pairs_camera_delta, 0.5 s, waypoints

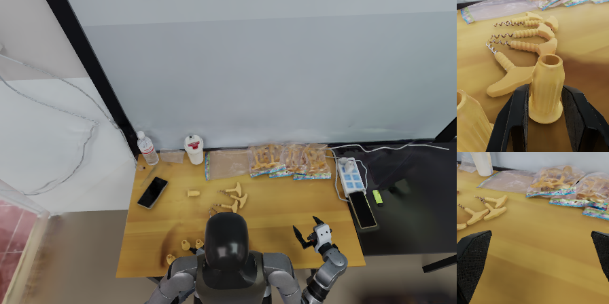R 282 265 987, -40 -57 72, 91 -34 23, 82. L -63 376 1099, 43 -61 66, 90 36 -25, 24. Camera 1152, -2 -57 -82

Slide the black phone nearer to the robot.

R: position x=+0 y=+0 z=+0 | L: position x=+4 y=+3 z=-3 rotation rx=-0.3 ry=+0.6 rz=-0.1 grip=+22
